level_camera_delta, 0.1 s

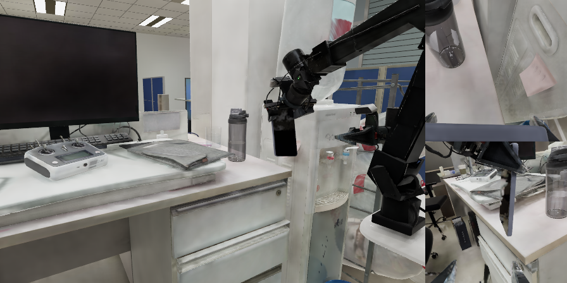R 407 154 785, -100 3 -7, -6 19 98, 47. L 222 100 820, -15 67 73, 97 -6 25, 78. Camera 278, 0 21 98, 100 0 0

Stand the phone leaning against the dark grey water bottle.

R500498500500500500501 L478511513502486497459
